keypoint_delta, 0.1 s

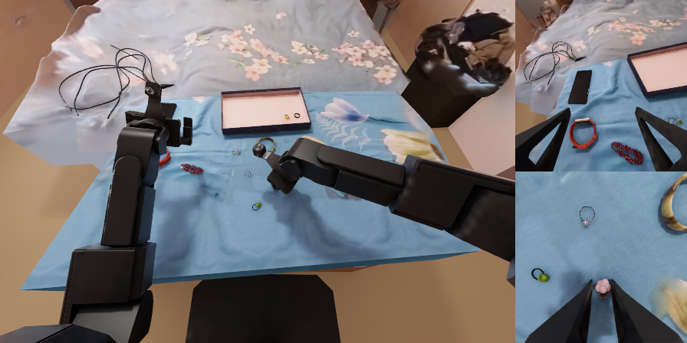R 61 535 282, -20 97 13, 55 0 83, 27. L -238 411 399, -8 53 84, 99 16 -1, 99. Base. Camera 550, 0 86 51, 100 0 0

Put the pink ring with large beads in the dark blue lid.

R502500500500501501501501501 L500500500 B500500500
